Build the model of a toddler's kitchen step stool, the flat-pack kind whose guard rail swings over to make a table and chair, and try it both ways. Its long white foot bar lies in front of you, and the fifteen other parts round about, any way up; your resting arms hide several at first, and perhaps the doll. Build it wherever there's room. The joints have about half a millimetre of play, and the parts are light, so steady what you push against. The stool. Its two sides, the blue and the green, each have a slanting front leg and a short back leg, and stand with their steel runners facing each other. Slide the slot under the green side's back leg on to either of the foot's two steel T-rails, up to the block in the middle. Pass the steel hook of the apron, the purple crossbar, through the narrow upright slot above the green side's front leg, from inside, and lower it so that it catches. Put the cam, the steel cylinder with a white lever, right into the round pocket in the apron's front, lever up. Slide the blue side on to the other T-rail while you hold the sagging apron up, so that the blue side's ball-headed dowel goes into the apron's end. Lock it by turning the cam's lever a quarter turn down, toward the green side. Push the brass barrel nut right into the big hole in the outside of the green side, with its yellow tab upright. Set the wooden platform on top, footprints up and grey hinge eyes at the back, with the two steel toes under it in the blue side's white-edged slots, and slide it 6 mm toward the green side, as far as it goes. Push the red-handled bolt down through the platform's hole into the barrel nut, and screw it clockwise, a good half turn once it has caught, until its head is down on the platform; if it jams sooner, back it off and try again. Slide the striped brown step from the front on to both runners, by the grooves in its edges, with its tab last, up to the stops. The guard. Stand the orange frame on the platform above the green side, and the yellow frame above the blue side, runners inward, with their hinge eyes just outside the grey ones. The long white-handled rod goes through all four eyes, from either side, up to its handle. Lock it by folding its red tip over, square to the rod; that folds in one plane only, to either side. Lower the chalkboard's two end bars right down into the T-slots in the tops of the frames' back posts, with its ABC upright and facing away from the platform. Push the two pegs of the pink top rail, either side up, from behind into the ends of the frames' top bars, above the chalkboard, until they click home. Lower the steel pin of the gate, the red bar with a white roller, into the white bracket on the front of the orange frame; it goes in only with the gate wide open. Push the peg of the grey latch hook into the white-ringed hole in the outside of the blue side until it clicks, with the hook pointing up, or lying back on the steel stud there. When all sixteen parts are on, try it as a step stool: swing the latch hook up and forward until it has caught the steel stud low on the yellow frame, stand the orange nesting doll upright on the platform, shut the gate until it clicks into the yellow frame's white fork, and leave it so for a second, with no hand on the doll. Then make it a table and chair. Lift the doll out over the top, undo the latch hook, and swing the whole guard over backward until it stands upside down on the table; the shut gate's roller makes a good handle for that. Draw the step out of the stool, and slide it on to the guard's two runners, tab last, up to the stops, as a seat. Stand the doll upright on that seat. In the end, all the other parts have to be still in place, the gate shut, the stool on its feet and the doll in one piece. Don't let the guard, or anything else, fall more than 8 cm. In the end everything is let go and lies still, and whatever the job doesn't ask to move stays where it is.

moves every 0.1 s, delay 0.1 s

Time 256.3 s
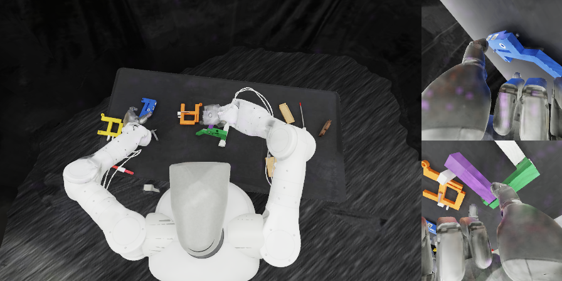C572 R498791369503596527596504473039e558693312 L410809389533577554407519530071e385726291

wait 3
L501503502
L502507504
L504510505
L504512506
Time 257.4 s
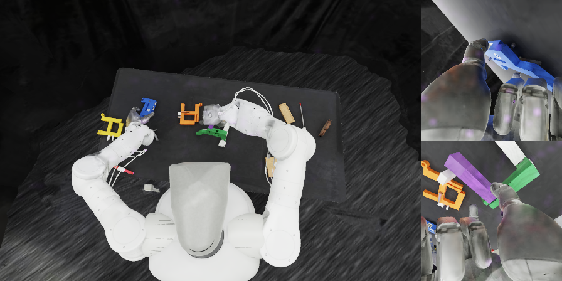C572 R498791369503596527596504473039e558693312 L411815392533577554407519530071e390730294

L502507503
L502504502
L501501503499500500487
L501500503499500500487
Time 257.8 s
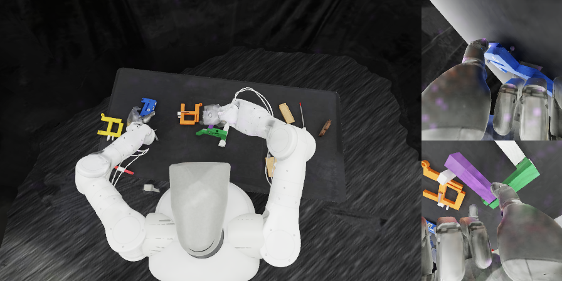C572 R498791369503596527596504473039e558693312 L412817393533577554406518530069e392731296

L500500502500500500490
hold
L501500500500500500460
L501500500500500500460
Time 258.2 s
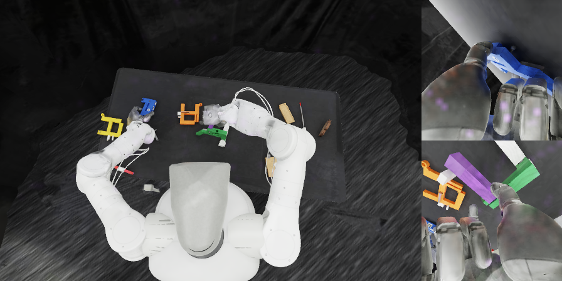C572 R498791369503596527596504473039e558693312 L412817394533578554406518530054e393731297

L500500500500500500460
L500500500500500500460
L500500500500500500460
L500496500
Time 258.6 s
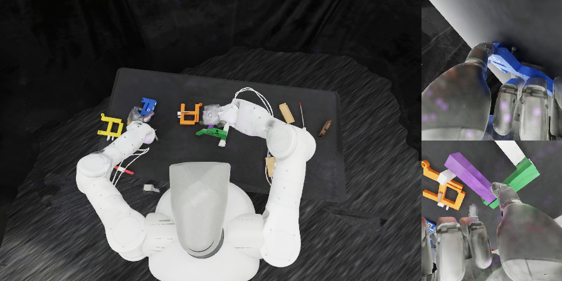C572 R498791369503596527596504473039e558693312 L412817394533578554406518530051e392730297

L500491500
L499487501
L499486501
L499485500e497484502
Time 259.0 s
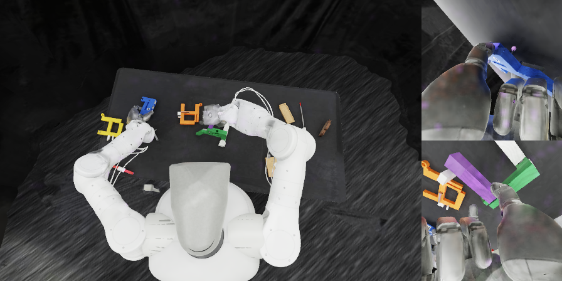C572 R498791369503596527596504473039e558693312 L412813394533578554406519530051e391728296

L499491500e499487503
L500491502
L500492500
L499494500
